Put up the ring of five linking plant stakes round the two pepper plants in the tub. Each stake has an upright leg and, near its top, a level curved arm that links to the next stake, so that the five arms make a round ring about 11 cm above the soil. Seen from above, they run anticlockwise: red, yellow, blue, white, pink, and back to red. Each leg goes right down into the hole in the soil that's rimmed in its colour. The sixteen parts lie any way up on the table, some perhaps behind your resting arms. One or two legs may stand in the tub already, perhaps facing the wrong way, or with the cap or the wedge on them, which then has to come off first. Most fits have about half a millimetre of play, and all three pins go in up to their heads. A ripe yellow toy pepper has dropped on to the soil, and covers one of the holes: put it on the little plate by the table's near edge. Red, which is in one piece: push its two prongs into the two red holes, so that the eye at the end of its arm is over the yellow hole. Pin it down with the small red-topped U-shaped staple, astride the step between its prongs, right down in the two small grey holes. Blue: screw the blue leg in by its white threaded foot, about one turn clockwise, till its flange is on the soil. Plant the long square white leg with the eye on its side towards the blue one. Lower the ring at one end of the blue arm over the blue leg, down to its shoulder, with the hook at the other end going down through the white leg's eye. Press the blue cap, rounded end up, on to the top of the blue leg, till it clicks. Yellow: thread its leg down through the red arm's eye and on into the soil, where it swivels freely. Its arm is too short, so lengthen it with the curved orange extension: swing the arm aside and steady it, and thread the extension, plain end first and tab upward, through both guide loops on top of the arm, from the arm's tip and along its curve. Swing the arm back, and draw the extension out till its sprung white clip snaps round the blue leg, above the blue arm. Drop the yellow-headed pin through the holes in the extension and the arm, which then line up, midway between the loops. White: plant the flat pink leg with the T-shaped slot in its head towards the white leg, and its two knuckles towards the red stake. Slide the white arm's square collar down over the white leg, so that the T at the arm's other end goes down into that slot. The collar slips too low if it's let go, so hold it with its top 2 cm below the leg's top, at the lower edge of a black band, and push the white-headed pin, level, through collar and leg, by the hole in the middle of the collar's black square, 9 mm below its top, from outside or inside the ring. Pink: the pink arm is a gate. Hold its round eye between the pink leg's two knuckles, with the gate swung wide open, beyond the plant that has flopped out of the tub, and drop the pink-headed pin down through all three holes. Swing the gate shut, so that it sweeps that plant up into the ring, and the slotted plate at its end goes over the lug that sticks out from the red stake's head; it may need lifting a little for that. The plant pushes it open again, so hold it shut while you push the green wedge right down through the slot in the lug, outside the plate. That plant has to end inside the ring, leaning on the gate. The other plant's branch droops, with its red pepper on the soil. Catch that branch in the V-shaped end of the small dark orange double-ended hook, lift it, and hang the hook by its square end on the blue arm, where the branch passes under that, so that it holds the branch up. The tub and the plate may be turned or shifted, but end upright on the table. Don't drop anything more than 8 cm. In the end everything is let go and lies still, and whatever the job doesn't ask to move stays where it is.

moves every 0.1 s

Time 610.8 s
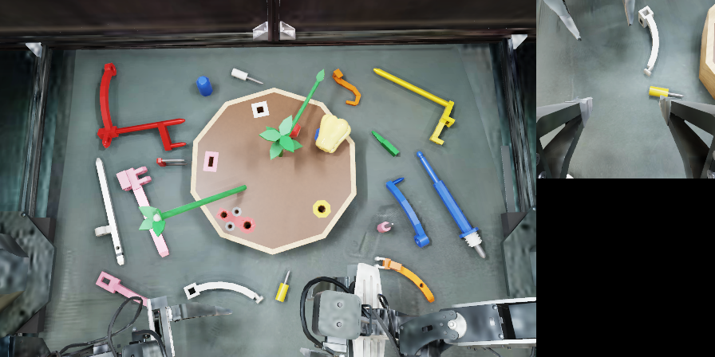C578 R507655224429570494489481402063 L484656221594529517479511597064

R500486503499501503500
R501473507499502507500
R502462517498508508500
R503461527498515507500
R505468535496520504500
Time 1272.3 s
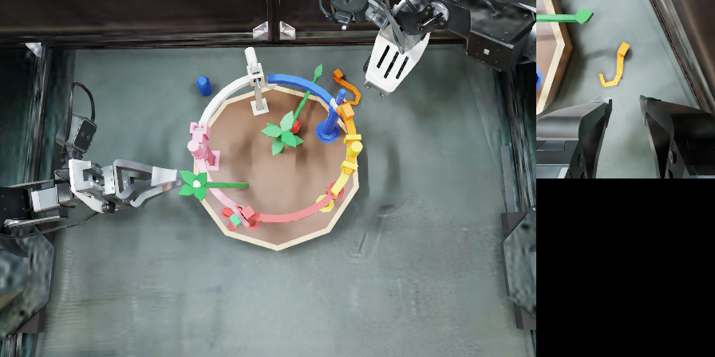C578 R539656324484598515449505414025 L465637277598500521500600500021

R488516505495508506500
R491514503498504504500
R492513503499503503500
R493514503500502502500
R494513501
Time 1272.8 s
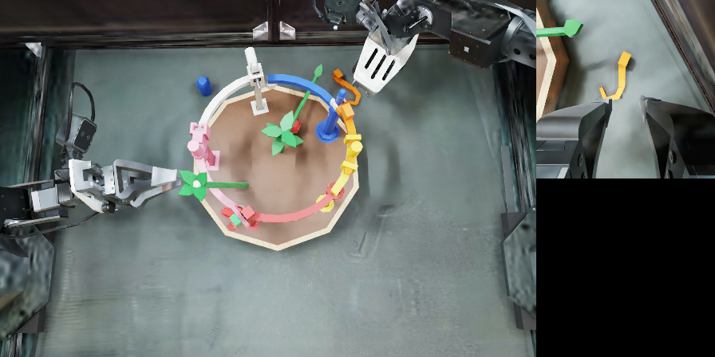C578 R536662326482597513445501416025 L465637277598500521500600500021

R494511501
R495510500
R494510500
R494509500
R494508499
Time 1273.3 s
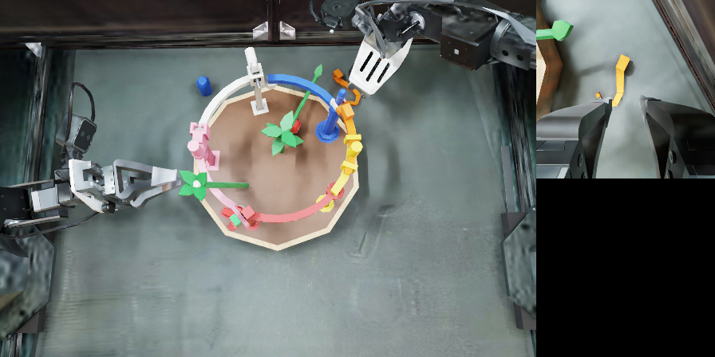C578 R536666327482597513445501416025 L465637277598500521500600500021

R495504499
R495501499
R495500499
R495501499
R496501498
R496500498
R496500498
R495500498
R496500498
R496501498
R496501498
R496501498
R497501498
R497501498
R497501498
R497500498
R497501498
R497501498
R497501498
R497501498
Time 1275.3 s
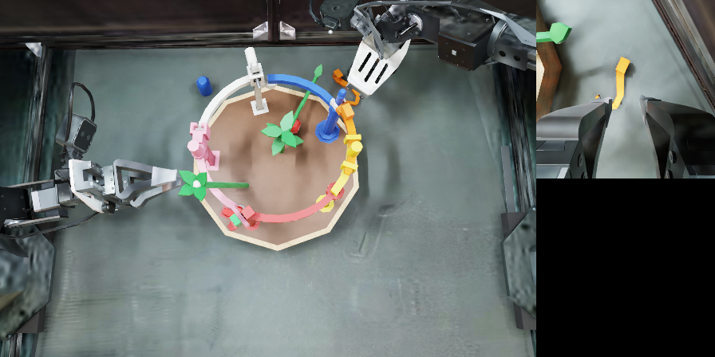C578 R535667327481597514445501417025 L465637277598500521500600500021

R496501498
R498501499
hold
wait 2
R499503500
R498506500
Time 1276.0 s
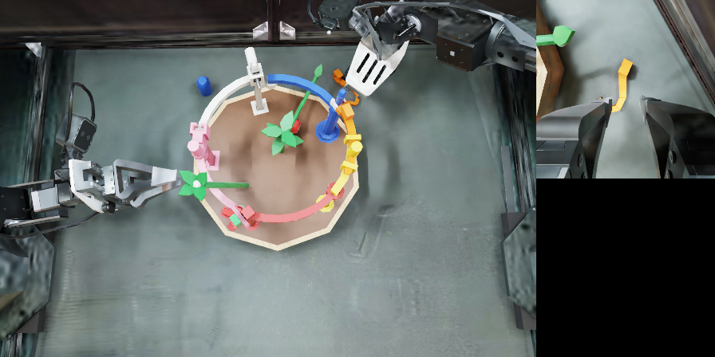C578 R534668327480597513444500417025 L465637277598500521500600500021

R499507500
R498509500
R499509500
R499509500
R499508500
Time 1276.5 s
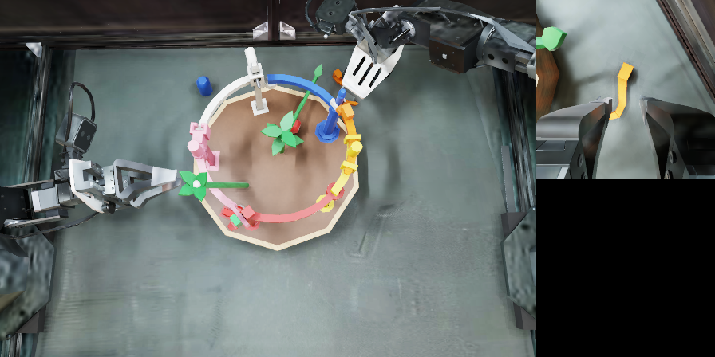C578 R534671327480597513444500417025 L465637277598500521500600500021

R499508501
R498508500
R499508500
R499506500
R499505500
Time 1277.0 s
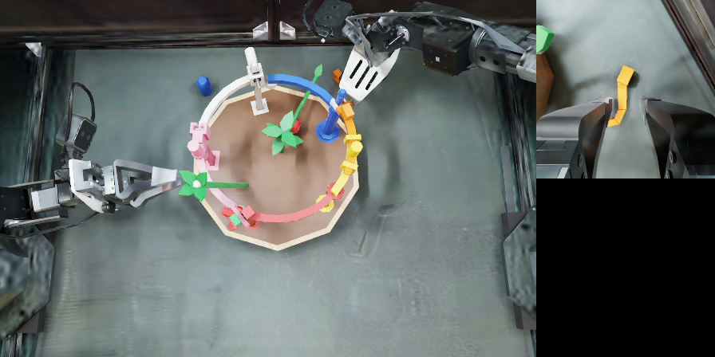C578 R533674328480597513444500417025 L465637277598500521500600500021

R499505500
R499505500
R499505500
R499505500
R499505501
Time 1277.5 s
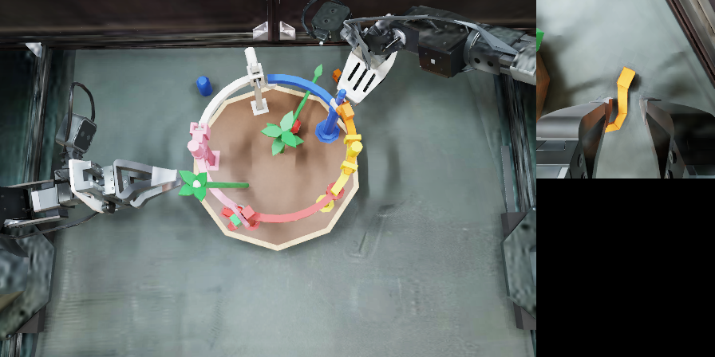C578 R533676328481597513444500417025 L465637277598500521500600500021

R499504501
R500504500
R500502500
R500500500
R500500500
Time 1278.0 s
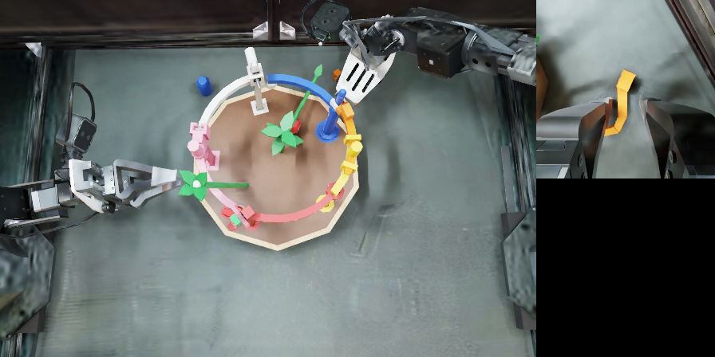C578 R532677328480597514444500417025 L465637277598500521500600500021

hold
hold
R500500500500500500474
R500500500500500500474
R500501499500500500487
R500500500500500500493
